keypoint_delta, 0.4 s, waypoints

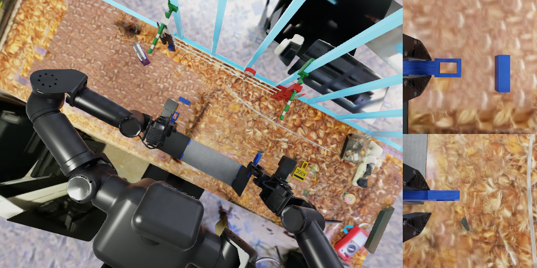R 240 880 -162, -8 97 24, 87 18 -45, 31. L -148 979 35, 8 98 16, 89 0 -45, 22. Camera 996, 0 100 -2, 100 0 0

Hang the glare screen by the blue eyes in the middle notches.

R518506490506502498498499502 L500500500481500510519500490
